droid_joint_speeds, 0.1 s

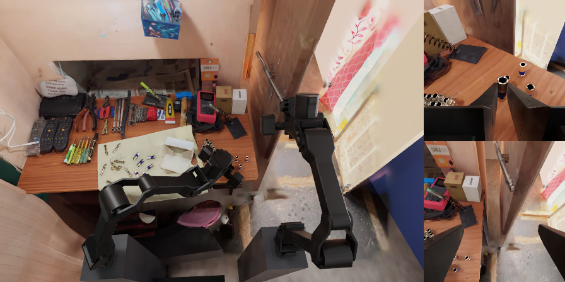R joints 0 69 73 -45 1 -1, 349 -312 281, 76 -2 -66, 0 -100 2, 86. L joints -61 120 68 22 -18 0, 316 -141 70, 67 -56 -48, -69 -70 -15, 8. Camera -141 -42 962, 52 -3 -85, -5 -100 1

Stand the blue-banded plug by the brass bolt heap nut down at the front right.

[0.00, 0.00, 0.00, 0.00, 0.00, 0.00, 0.00, 0.00, 0.27, -0.30, 0.98, -0.02, -0.35, 0.96]
